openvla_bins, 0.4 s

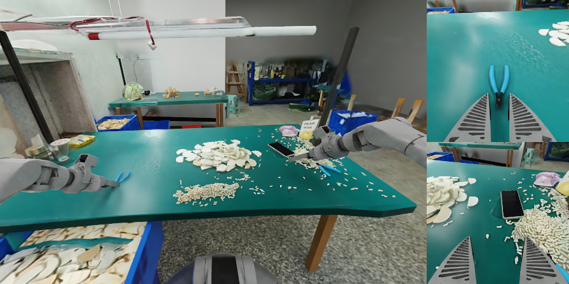R 434 80 867, -22 30 93, 95 -16 28, 106. L -461 194 789, 8 31 95, 100 1 -8, 39. Base. Camera 520, -3 -90 -43

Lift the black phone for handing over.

128 128 128 128 128 128 230 125 110 111 129 128 128 86 128 128 128
